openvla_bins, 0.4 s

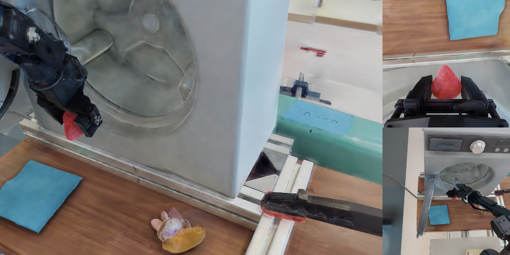R -157 -10 492, 10 50 86, -88 -36 31, 40. Camera 433, -3 -76 -64

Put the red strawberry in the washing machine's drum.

155 104 138 137 122 105 0
